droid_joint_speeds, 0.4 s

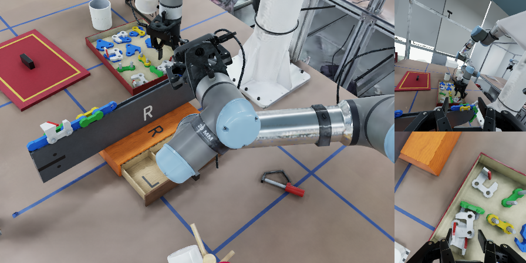R joints 13 -85 118 -75 94 57, 243 -242 36, 8 5 -100, 42 -91 -1, 62. L joints -54 -142 -58 -233 -150 -68, 453 95 365, -41 -88 -23, -89 33 32, 69. Camera 936 621 904, -47 -46 -75, -75 66 7

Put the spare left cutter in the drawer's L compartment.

[0.00, 0.01, -0.04, 0.03, 0.00, 0.00, 0.29, 0.00, 0.00, 0.00, 0.00, 0.00, 0.00, 0.21]
